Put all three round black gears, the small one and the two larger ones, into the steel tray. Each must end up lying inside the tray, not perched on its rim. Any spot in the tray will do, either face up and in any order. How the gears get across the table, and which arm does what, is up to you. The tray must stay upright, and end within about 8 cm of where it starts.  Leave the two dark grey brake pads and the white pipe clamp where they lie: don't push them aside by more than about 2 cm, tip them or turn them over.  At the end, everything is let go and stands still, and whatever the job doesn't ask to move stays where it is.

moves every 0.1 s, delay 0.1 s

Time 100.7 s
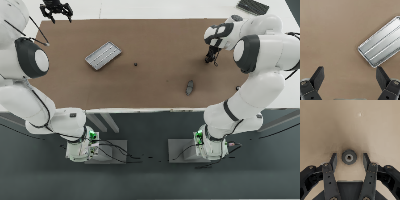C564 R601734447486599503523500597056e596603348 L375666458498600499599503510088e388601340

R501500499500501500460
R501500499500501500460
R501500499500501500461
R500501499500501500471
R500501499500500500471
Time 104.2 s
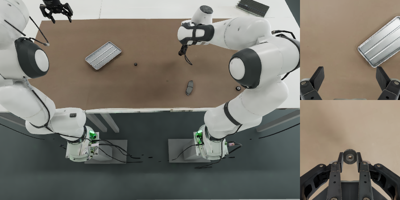C564 R549717446482598509535498594030e587600338 L375666458498600499599503510088e388601340

R445502516502504506490
R444502516502504506490
R444502516501504505490
R443502516501504505490
R444501517501504505490
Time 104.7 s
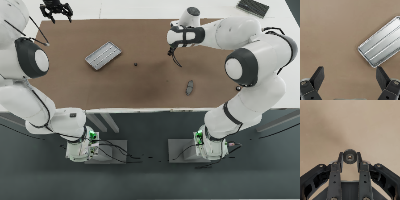C564 R530717447478597511539498592030e584601341 L375666458498600499599503510088e388601340

R445502518502504504490
R446502518502504504490
R446503518502504503490
R446503517502504503490
R446503518503503503490
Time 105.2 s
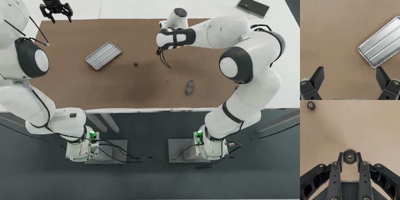C564 R510716448474596513545499589030e580604347 L375666458498600499599503510088e388601340

R445503518503503503490
R446503518503503503490
R445502518502503503490
R444502518502504503490
R445502518502504503490
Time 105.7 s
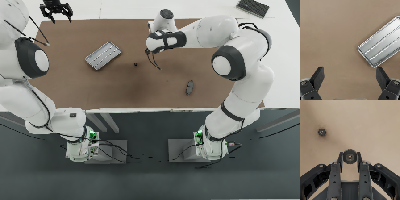C564 R491716449473595516548499588030e574607352 L375666458498600499599503510088e388601340

R444503519503504503490
R445503519503503503490
R445504520503503503490
R445503520503503503490
R445503520503504503490
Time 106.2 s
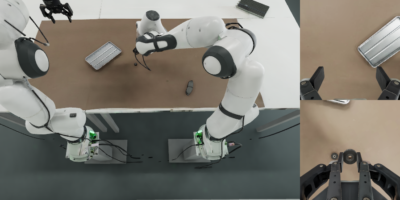C564 R474716449471594518552499586030e568612357 L375666458498600499599503510088e388601340

R445503520503504503490
R444504519503504503490
R444504519502504503490
R445504519502504503490
R445504519502504502490
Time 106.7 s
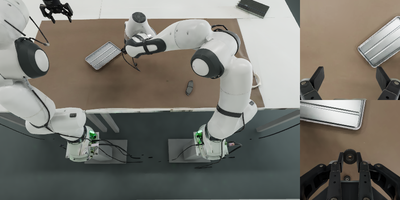C564 R456716450468592521556500583030e559619361 L375666458498600499599503510088e388601340

R445504519502504502490
R445503519502504502490
R445504519503504502490
R445506520503504502490
R445507520503504502490
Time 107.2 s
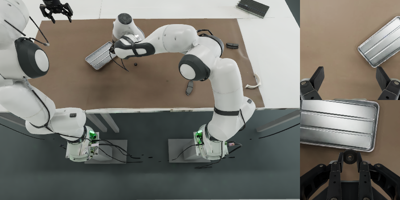C564 R437716451467591524559501581030e548628364 L375666458498600499599503510088e388601340

R447514519503503502490
R452518519502503502490
R464518519502502501490
R475521519
R483522519
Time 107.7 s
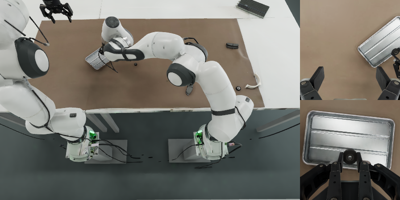C564 R422720451466591525561501579030e538642366 L375666458498600499599503510088e388601340

R489520517
R493519515
R495516514
R497514513
R497510512502501501490
